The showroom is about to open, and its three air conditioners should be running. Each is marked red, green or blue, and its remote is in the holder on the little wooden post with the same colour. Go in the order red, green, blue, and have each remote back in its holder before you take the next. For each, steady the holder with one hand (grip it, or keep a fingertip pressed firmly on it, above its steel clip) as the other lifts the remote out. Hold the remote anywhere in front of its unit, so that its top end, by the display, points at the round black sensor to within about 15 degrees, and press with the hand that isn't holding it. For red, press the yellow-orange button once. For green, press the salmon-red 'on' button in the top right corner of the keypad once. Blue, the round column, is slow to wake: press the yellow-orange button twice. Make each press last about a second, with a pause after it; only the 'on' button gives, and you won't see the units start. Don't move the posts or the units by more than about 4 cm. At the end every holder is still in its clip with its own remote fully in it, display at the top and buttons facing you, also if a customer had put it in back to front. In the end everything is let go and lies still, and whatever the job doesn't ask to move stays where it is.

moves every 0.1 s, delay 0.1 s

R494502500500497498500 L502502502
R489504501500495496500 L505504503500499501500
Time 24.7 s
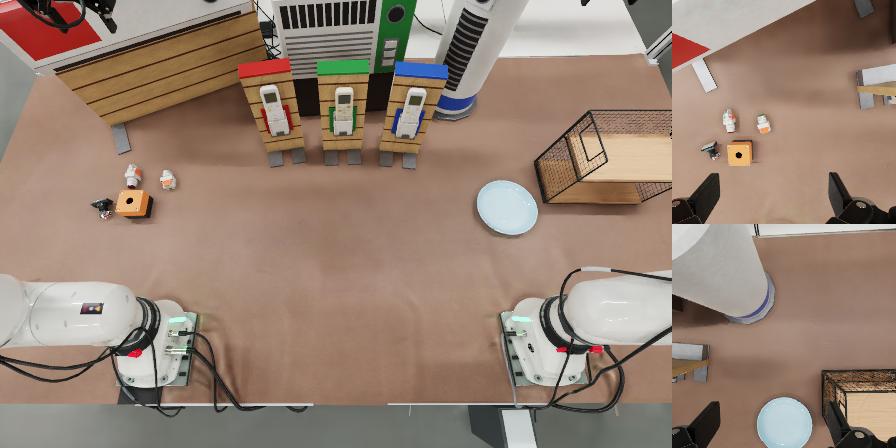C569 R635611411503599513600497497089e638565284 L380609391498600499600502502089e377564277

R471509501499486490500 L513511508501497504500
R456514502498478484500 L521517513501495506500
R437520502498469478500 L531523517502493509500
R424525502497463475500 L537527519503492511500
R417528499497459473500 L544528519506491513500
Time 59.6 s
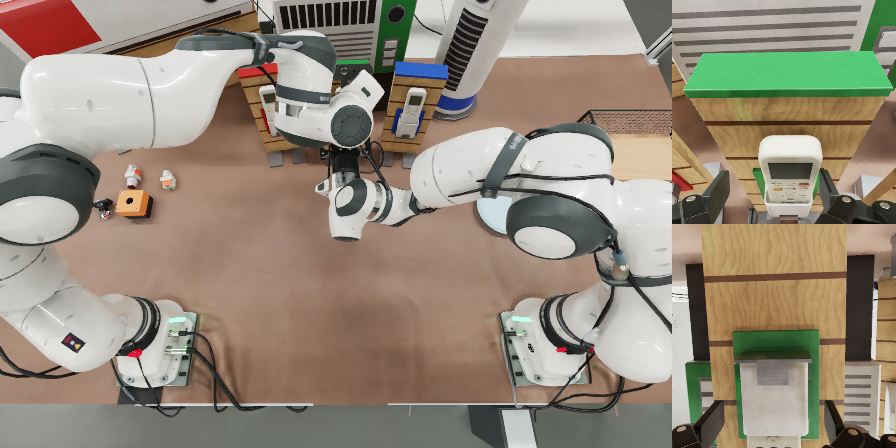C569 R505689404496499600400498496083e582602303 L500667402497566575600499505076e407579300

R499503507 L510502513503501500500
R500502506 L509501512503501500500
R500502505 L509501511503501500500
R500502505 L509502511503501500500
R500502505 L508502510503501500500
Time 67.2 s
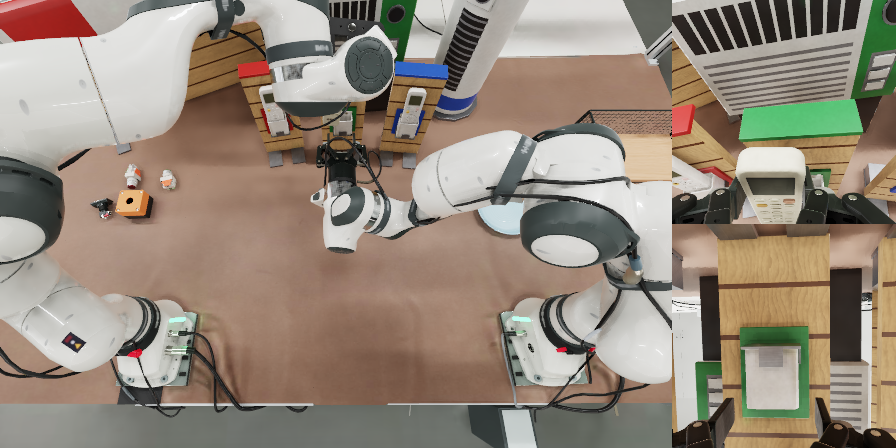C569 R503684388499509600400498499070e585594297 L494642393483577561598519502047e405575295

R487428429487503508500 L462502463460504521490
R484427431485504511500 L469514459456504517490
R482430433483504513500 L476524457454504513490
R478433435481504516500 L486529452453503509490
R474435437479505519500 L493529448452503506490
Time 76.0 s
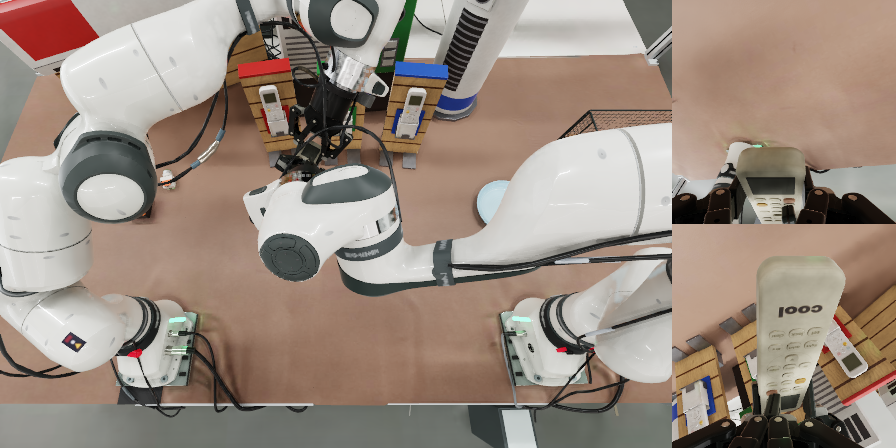C569 R486642341495563578413459528000e604572279 L482647344461580455588518456047e419596312

R500478488
R502482489
R510491494499505500500 L503500505503500499490
R517499498500510503500 L505500510508500498490
R536512505504523511500 L513499527520499496490
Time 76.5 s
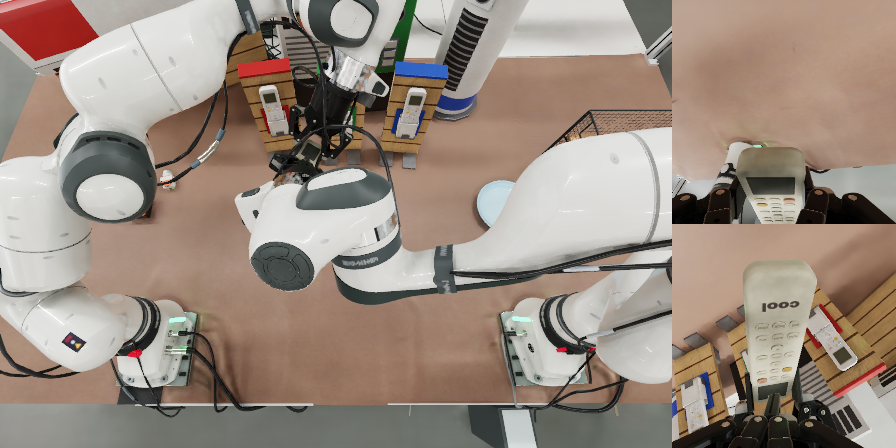C569 R486638339496562579415457530000e604572278 L483647345462581456588518456047e418594311

R553524510507534519500 L518498542531498494490
R569534516513543525500 L521496555541496493490
R579537521518546528500 L521494561546493493490
R585537524523547529500 L519495566549490493490
R588536525526546530500 L516497568549488492490
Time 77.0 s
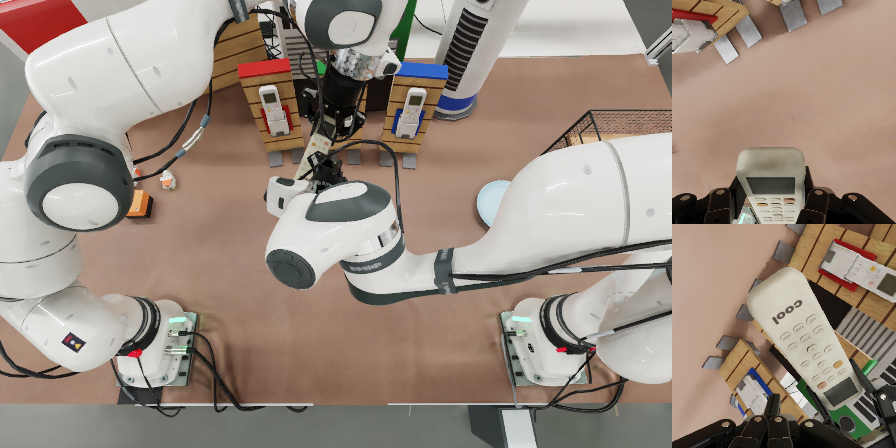C569 R507652346521553582458429556000e604572279 L493646364474597496592523470047e415587306

R589535526528544531500 L515500569549487490490
R588534527530541531500 L514502569548487487490
R586534527530538531500 L512504565547488484490
R584533528531535530500 L511504561545490483490
R574529526528530528500 L508504550540493483490
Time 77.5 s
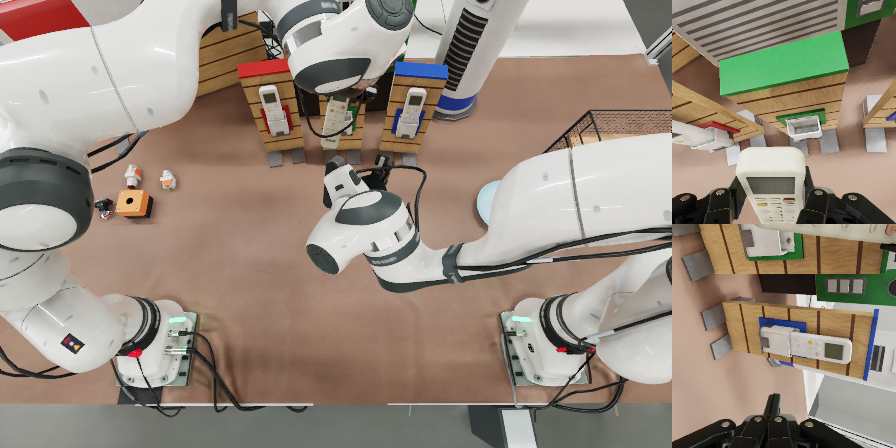C569 R540667357548538579520407532000e605573281 L501647391487585551599516497047e409579299

R565526524525526525500 L507503540535495484490
R548519519519518519500 L505501527526497487490
R533513514513513514500 L504498518519498490490
R517508508507507508500 L503495510512499493490
R507504504503503504500 L503492505508499495490
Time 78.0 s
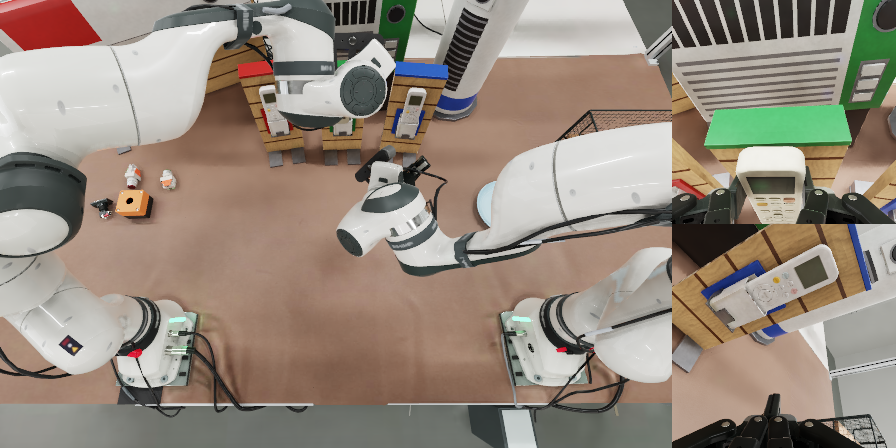C569 R559675364558532575548412500000e606573283 L502651403496567575600503503047e407577296

R502501502 L503491503505499496490
L503491502504499497490
L503492502504499497490
L503494502504499498490
L502496501503499498490
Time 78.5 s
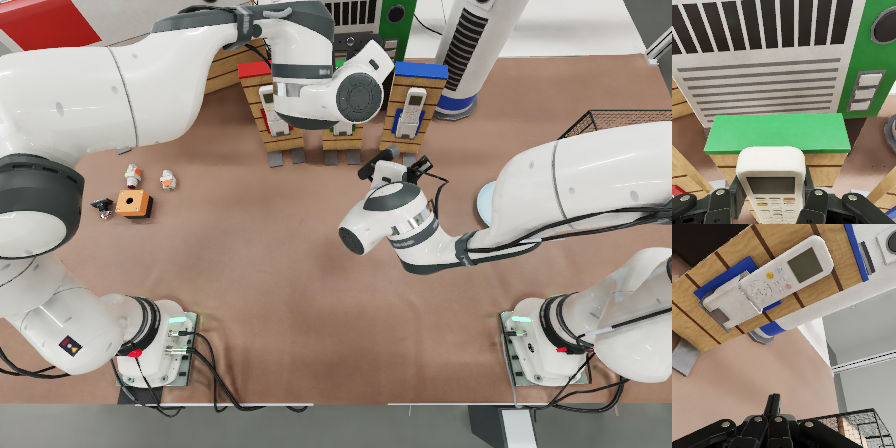C569 R559675365559532574549413499000e606573284 L502650403497565576600501504047e407576296

L502498500
hold
hold
hold
hold
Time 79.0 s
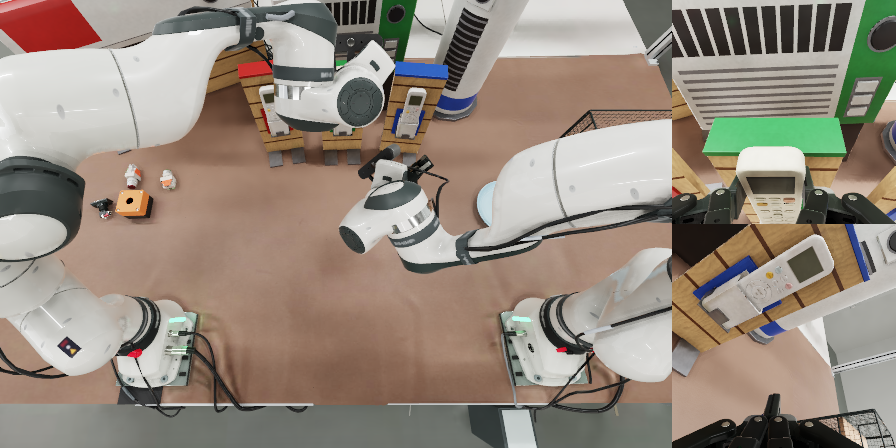C569 R559675365559532574549413499000e606573284 L503649403497563578600499504047e407576295

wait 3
L500500501
L500501501
L499501502
L499501504500501500490
L498503504
L498504505
L498505504
L499506503
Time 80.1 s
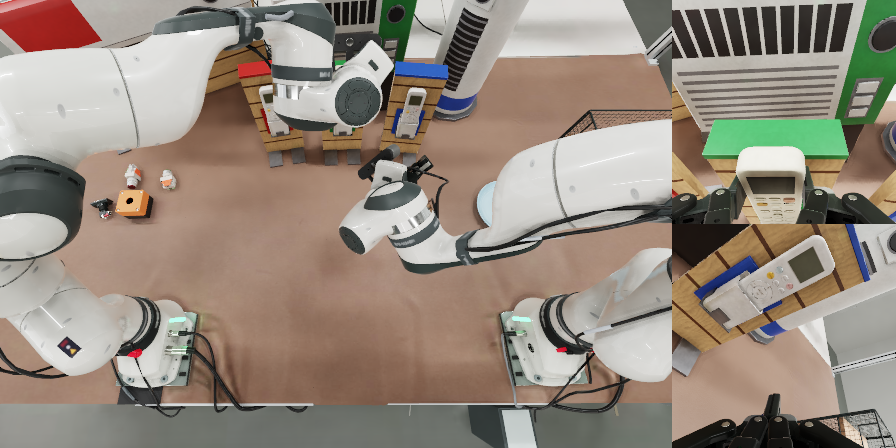C569 R559675365558532574549413499000e606573284 L503649404497563578600499504047e407576295

L500507503
L500508503
L501509503
L501510504
L501511504
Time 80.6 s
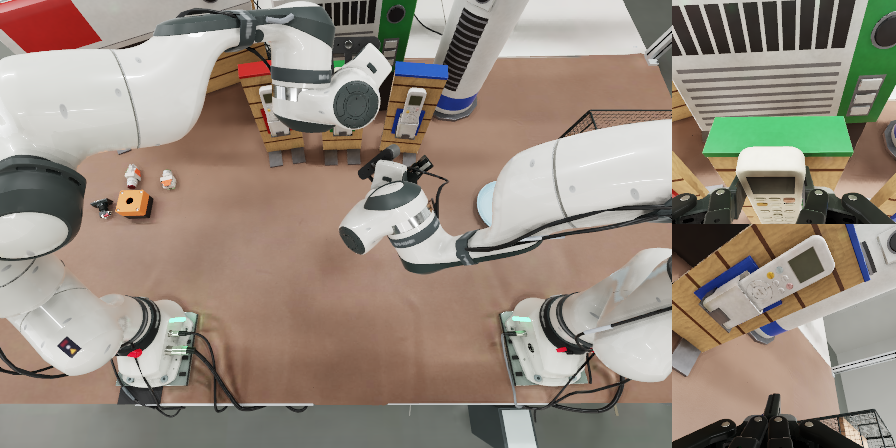C569 R559675365558532574549413499000e606573284 L502651404497563578600500503047e407576296

L502512504
L503519504
L503526504
L504534504
L504539504
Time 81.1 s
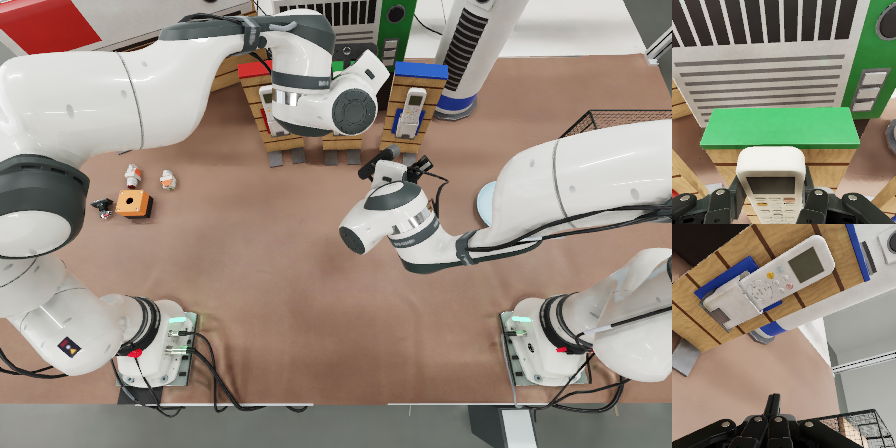C569 R559675365558532574549413499000e606573284 L501656404498562578600500503047e408577297

L504537504
L504533504
L504525503
L503518503
L503511503
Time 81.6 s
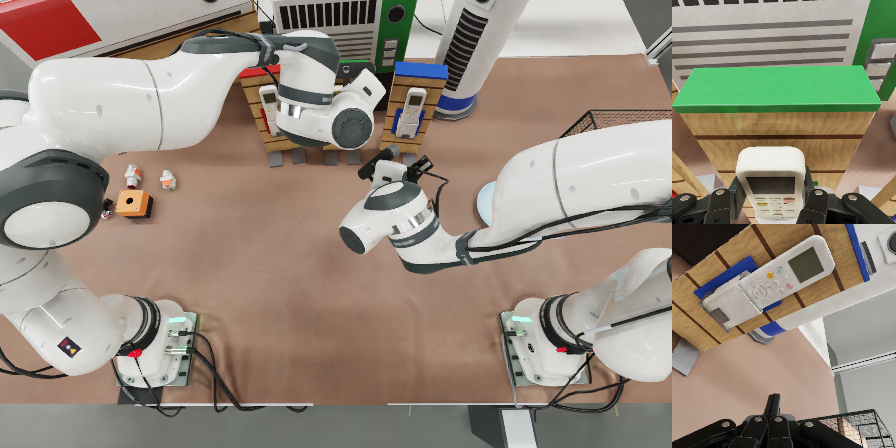C569 R559675365559532574549413499000e606573284 L502666405498563578600499503047e409579299

L503506503
L503504502
L503504502
L503504502
L503504502
L503504502
L503504503
L503502503
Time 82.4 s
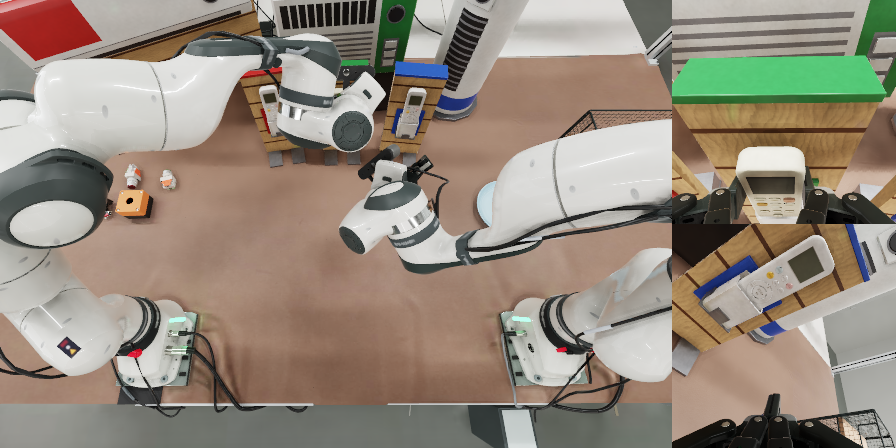C569 R559675365559532574549413499000e606573284 L502667405498563578600499503047e410580300

L503501503
L502501503
L502501502
L501501501
hold
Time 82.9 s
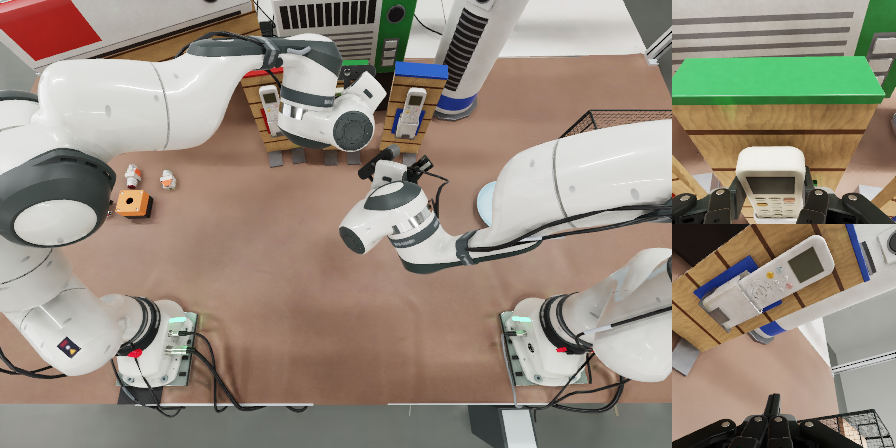C569 R559675365559532574549413499000e606573284 L502667405498563578600499503047e410580300

hold
hold
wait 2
R499500500500500500540 L500501499499500500540
R499500500500500500540 L500501499499500500540
R499500500500500500540 L500499496499500500540
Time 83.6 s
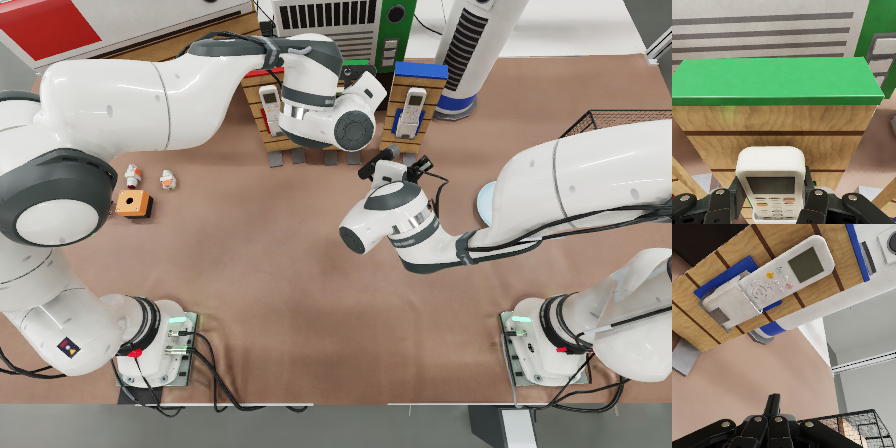C569 R559675365559532574549413499012e606573284 L502668405498563578600499504053e411581300

R499500500500500500540 L500496494499500500536
R500500501500500500540 L500487484500501501523
R502500502499500500540 L500479475500502501510
R509497508495499501540 L498477467503507504500
R517495514491497503528 L494478462506513506500
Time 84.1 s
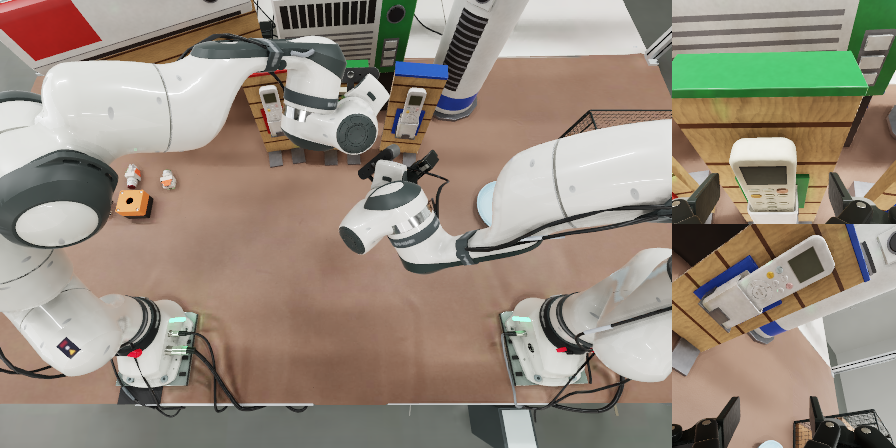C569 R560675365559532574548412500073e608572284 L506666402500563578600499501089e410580299

R527492524485496507515 L488492464511522515500
R538488530480495510500 L485506468515530521500
R541487530479497513500 L484521473517535531500
R539488527480500515500 L485531476518536539500
R527492520484504516500 L489533479519534547500
